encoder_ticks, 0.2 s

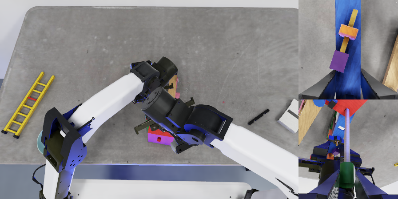R joints 60 89 91 -59 17 -154, 249 1 247, 49 27 -83, -47 88 1, 16. L joints -44 119 106 -64 -16 -53, 361 30 111, 30 6 -95, 20 -98 0, 26. Camera 13 15 839, 41 1 -91, 2 -100 0
2732,3063,3079,1371,2244,298,16,1552,3404,3252,1319,1871,1447,26

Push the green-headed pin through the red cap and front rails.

2732,3063,3079,1371,2245,298,0,1549,3414,3267,1311,1876,1457,0
